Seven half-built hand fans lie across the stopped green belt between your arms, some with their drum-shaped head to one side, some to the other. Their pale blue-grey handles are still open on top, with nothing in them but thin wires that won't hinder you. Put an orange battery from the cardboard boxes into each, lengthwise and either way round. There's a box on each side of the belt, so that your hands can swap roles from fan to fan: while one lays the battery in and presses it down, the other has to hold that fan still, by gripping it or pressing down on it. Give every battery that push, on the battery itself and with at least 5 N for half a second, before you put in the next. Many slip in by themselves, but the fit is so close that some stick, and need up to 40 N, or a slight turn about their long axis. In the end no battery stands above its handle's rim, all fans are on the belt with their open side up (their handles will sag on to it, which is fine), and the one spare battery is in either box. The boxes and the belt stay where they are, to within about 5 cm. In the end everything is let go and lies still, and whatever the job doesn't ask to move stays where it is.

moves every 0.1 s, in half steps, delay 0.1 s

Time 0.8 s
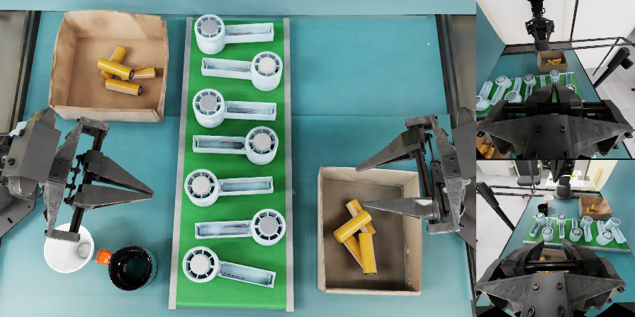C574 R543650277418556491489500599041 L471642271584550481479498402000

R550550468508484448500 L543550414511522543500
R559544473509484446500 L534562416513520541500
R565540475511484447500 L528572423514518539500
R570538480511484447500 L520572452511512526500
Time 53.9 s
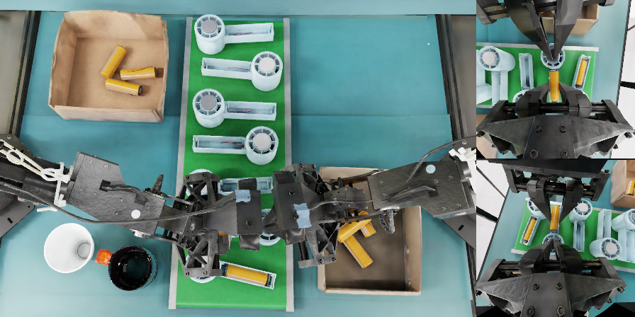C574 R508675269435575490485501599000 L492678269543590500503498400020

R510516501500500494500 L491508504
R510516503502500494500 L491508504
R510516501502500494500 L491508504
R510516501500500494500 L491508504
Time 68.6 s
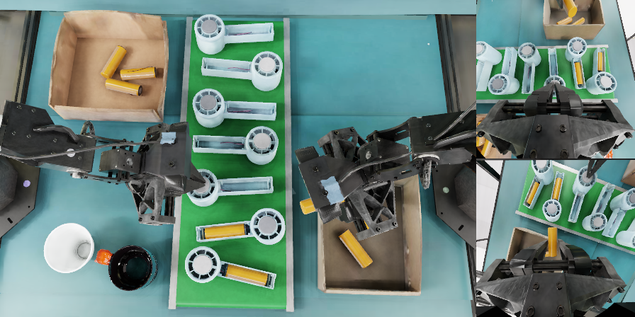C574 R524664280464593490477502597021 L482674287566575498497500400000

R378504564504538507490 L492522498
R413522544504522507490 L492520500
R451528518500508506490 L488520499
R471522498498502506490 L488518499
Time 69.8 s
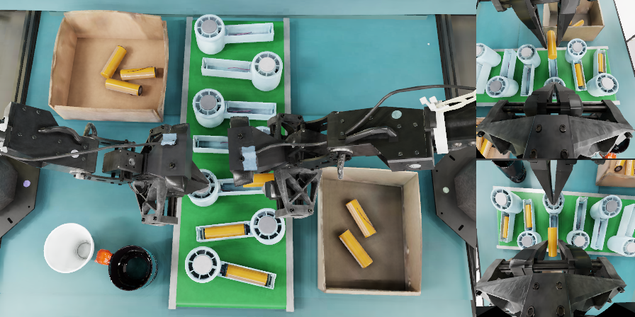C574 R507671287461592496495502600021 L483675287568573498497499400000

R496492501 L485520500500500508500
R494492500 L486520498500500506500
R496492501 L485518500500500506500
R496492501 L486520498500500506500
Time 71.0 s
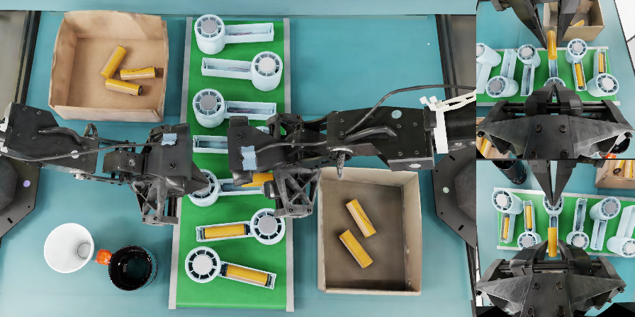C574 R507670288461592497495502600021 L483675287568573498497500400000

L484520500500500508500
L484520498500498508500
L485520500500498506500
L486520498500500506500
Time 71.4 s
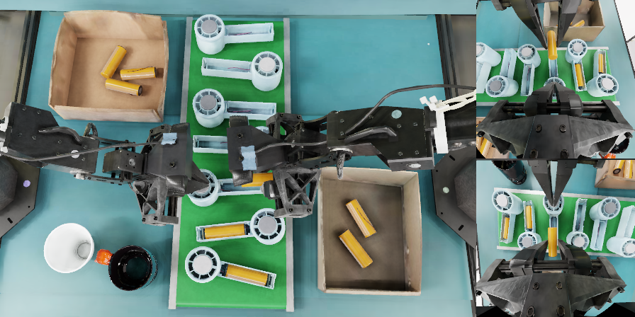C574 R507670288461592497495502600021 L483675287568573498498499400000

L486518498500502506500
L484520500500500508500
L484520498500500508500
L486518498500500506500
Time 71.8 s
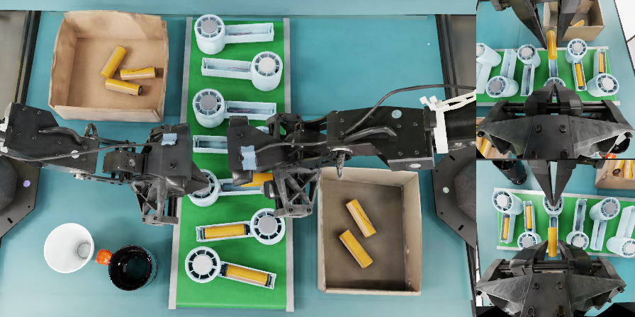C574 R507670288460592497495501600021 L483675287568573498497500400000

L484518498500500506500
R490500499 L485518500498500506500
R479502500 L485520500498500508500
R466514503 L486520498498498508500
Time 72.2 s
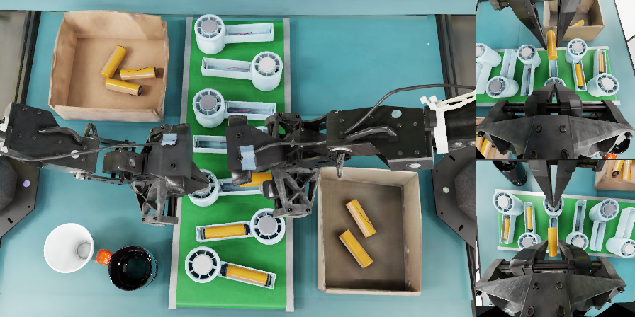C574 R504669288459591497494501600021 L483675287568573497497499400000

R460528503 L484520500500498508500
R470536504 L484518498500500506500
R484542506 L486518498500500506500
R495540505 L485520500500500506500
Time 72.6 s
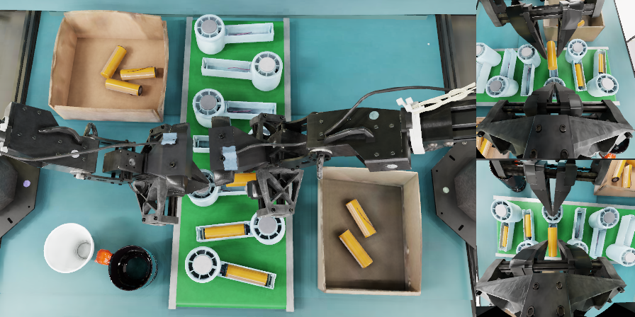C574 R500673288459591497495501600021 L483675287568573498497499400000

R498538506 L484520500500500508500
R504536501 L484520500500500508500
R509534498 L486518498500500506500
R511530497 L484518498500500506500
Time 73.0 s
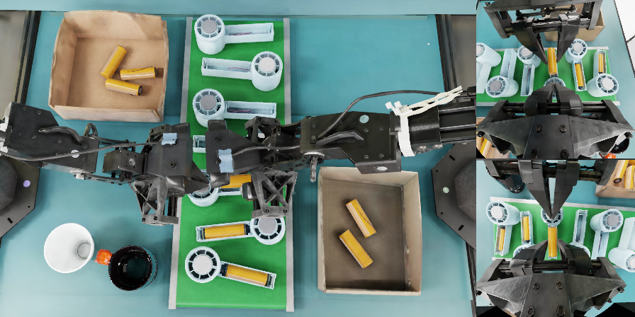C574 R498675288458591497494501600021 L483675287568573498497499400000

R511524497 L484520500500500508500
R511522499 L484520498500500508500
R510522501 L484520498500500508500
R510522501 L484520500500500506500
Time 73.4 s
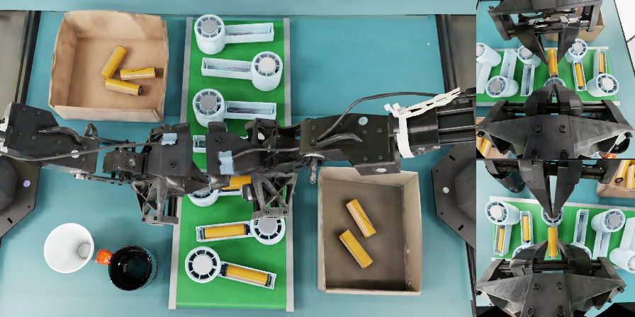C574 R498676288458591497494501600021 L483675287568573498497500400000

R510522501 L484520498500500508500
R512522501 L486520498498500508500
R510520501 L484520498498500508500
R510522501 L484518498498498506500
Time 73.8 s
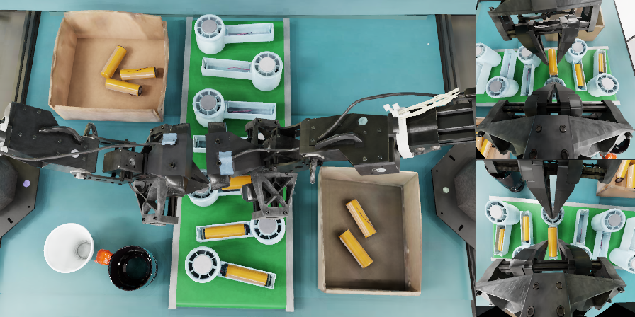C574 R498676288458591497494501600021 L483675287568573497497499400000

R510520501 L484520498500498506500
R510520501 L486520498500500506500
R510520501 L484520498502502507500
R510520501 L484520498500500508500
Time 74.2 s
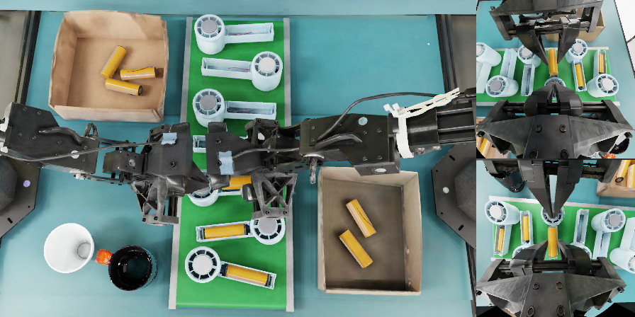C574 R499677288459591497494501600021 L483675287568573498498499400000

R510516501 L484518498500500506500
R506510500 L484520498500500508500
R504508501 L484520500500500508500
R502506501 L484520500500500508500
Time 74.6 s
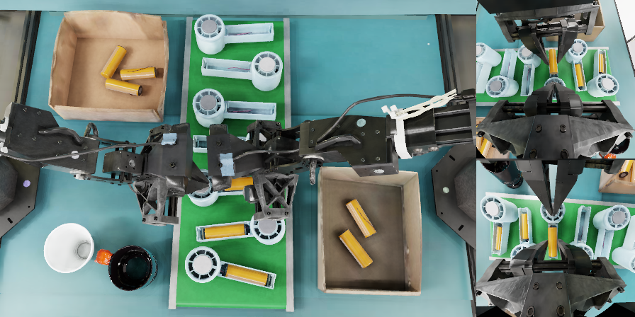C574 R499678288460592497494501600021 L483675287568573498498499400000

R502504501 L485518500500500506500
L484518498500500506500
L484518498500500508500
R502504501 L485520500500500508500
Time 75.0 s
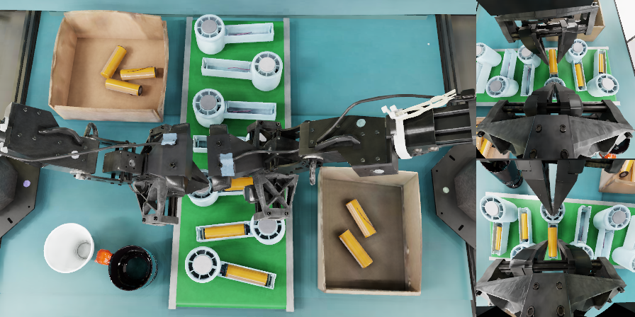C574 R499678288460592497494501600021 L483675287568573498497500400000

L484520500500500508500
L484518498498500506500
L484518498500500506500
L484518500500500506500
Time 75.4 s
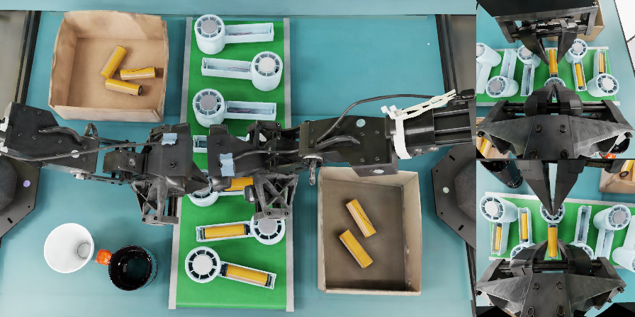C574 R499678288460592497494501600021 L483675287568573498497499400000

L486518498500500506500
L486520498500500508500
L484518498500500508500
R500500500500500500514 L484518498498500506500
R502500501500500500508 L484520498500500508500
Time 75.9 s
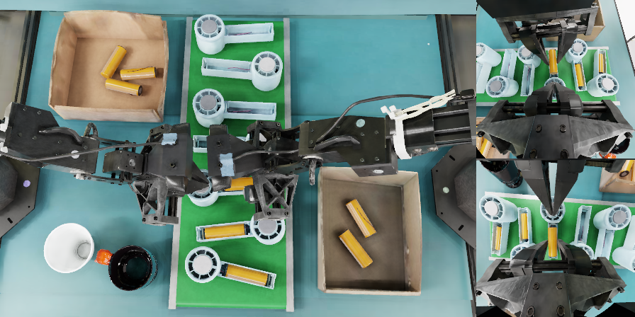C574 R499678288460592497494501600021 L483675287568573498497499400000

R500498500500500500506 L485518500500500506500
L484518498500500506500
L486518498498500506500
L484520498500500508500
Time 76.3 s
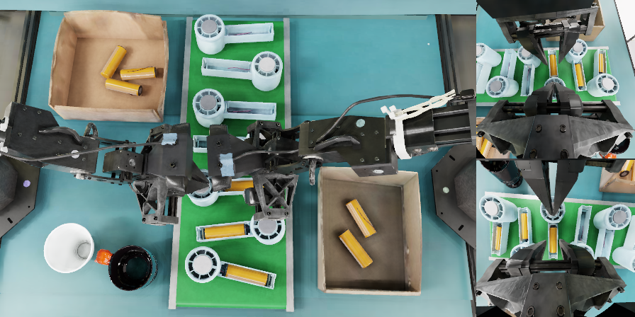C574 R499678288460592497494501600028 L483675287568573498497500400000

L484518498500500508500
L484518498500500506500
L486518498498500506500
L484520500500500508500
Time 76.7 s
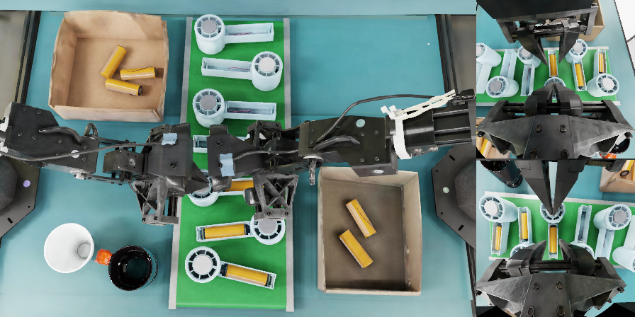C574 R500678288460592497494501600028 L483675287568573498497500400000

L484520498500500508500
L485518500500498506500
L486518498500498506500
L486518498500500506500
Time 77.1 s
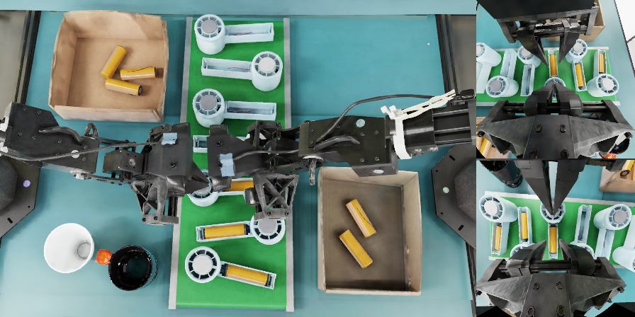C574 R500678288460592497494501600028 L483675287568573498498499400000

L484520498500502506500
L484518498500502506500
L484520498498500508500
L484520498498500508500
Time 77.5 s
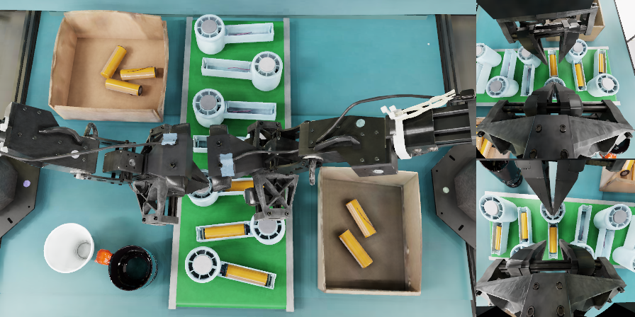C574 R500678288460592497494501600028 L483675287568573498497499400000

L484518498500500508500
L484518498500498506500
L484518498500500506500
L486518498500500506500
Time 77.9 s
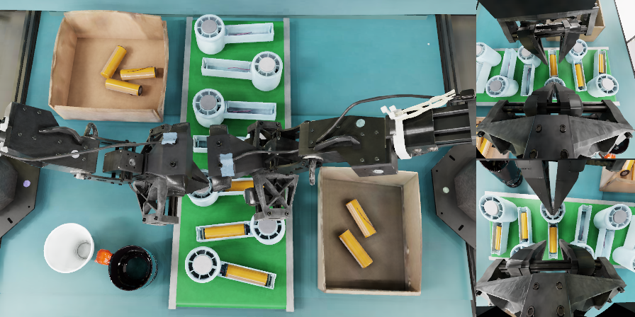C574 R500678288460592497494501600028 L483675287568573498498499400000

L484520498500500508500
L484518498500500506500
L484518498500500506500
L484518498500500506500
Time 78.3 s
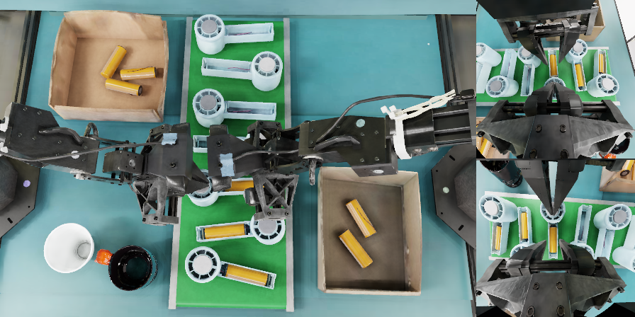C574 R500678288460592497494501600028 L483675287568573498498500400000

L484520498500500508500
L484520498500500508500
L484518498498500506500
R500500500500500500471 L484518498498500506500
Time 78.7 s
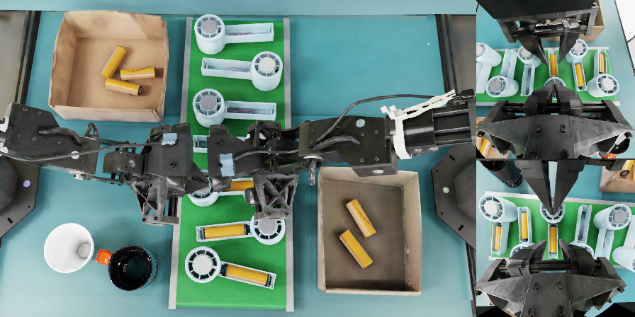C574 R500678288460592497494501600028 L483675287568573498498500400000

R499500502502500501471 L484520498500500508500
R500504500500500500484 L486518498500500506500
R500506500 L484518498500500506500
R500516500 L484518498500500506500
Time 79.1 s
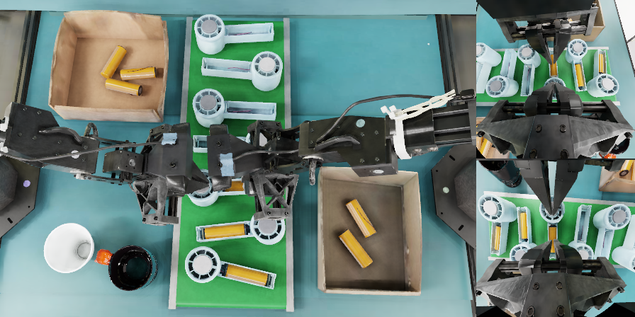C574 R500678288460592497495501600000 L483675287568573498498499400000

R502524501 L484520498500500508500
R510532501 L484520500500500508500
R515530500 L484518498498500506500
R516530500 L484518498500500506500
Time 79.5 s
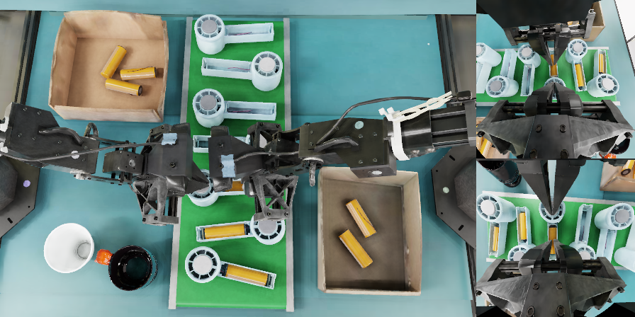C574 R500681288459591497495501600000 L483675287568573498497499400000

R518532501 L484520498500500508500
R520534502 L484520498500500508500
R522538502 L482522499500500508500
R520534502 L480524498500500508500
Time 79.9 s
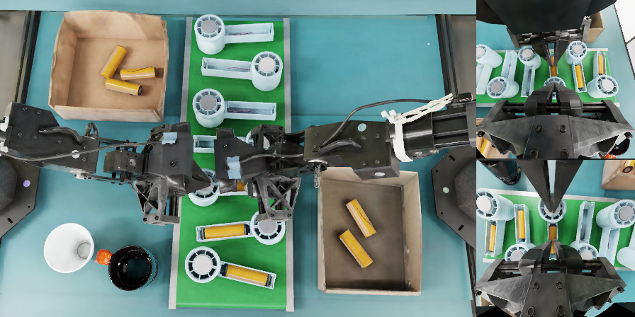C574 R500682288457590497495501600000 L484675287569573498498499400000

R520532503500500494500 L482522499500500508500
R520532502500500492500 L482522499500500508500
R520532503501500490500 L482522499500500508500
R520534503501500490500 L482522497500500508500
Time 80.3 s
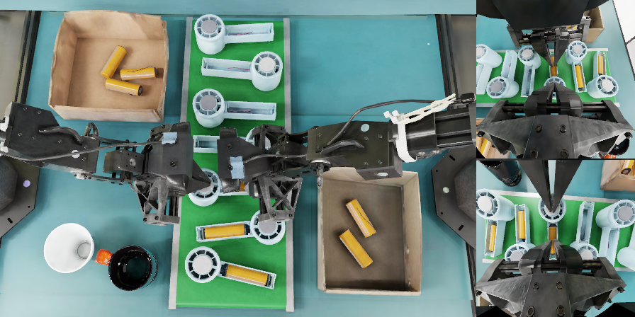C574 R500682288456590497495501600000 L484675287569573498498499400000

R518532503501500490500 L482522499500500508500
R518532503501500490500 L480522497500500508500
R518532501501500490500 L482522499500500508500
R518530501500500492500 L482522499500500508500
R518530503500500492500 L482522497500500508500
